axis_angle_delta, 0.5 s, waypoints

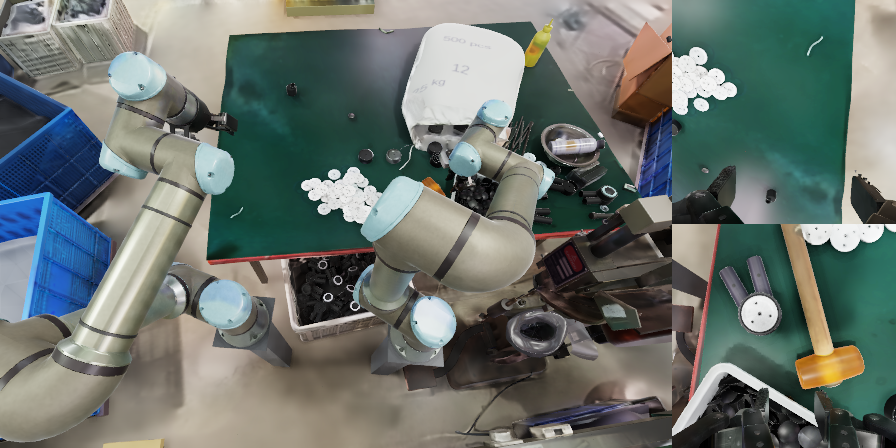R 459 -362 161, 5 2 -100, 94 33 5, 40. L 379 318 420, 48 -2 -88, 0 100 -2, 88. Camera -200 -31 1050, 47 3 -88, 8 -100 1

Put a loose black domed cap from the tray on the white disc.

right position: 5.8 -7.1 -6.2; rotation: 0.07 -0.10 -0.99 30.2; gripper: 4.0
